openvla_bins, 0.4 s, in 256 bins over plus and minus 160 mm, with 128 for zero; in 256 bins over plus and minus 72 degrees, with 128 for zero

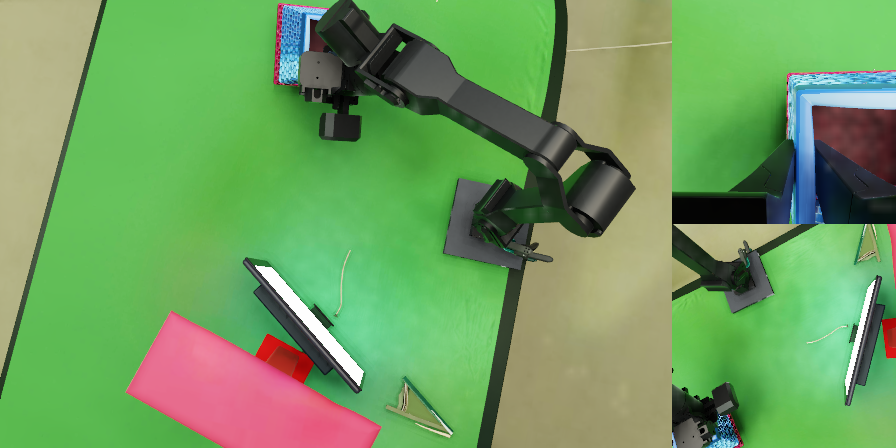R -22 -229 866, -49 -18 85, 7 -98 -17, 7. Camera 1005, 0 -9 -100

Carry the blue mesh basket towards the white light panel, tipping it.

116 136 122 140 121 125 0
